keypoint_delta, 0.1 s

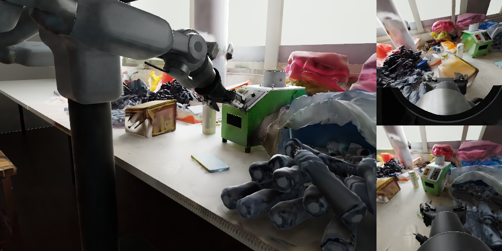R 131 167 866, 45 58 68, 83 0 -55, 89. L -282 161 1391, 79 54 27, 27 9 -96, 89. Camera 361, 0 24 97, 100 0 0

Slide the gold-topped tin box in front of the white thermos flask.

L488519529489507473521497479
